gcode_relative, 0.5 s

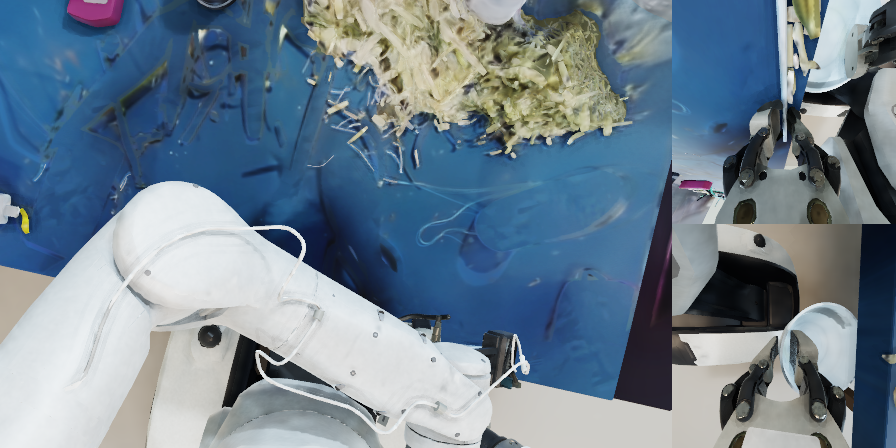R 23 -163 -60, 15 64 -75, 98 1 21, 15. L 125 -107 13, 0 0 -100, -100 -9 0, 6. Camera 295 69 855, -3 -5 -100, 23 -97 4

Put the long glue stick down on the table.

T1 G91 G1 X0.0 Y0.0 Z0.0 A0.0 B0.0 C0.0 S0.0
T2 G91 G1 X-17.1 Y-2.3 Z0.2 A0.0 B-0.2 C-10.4 S0.0
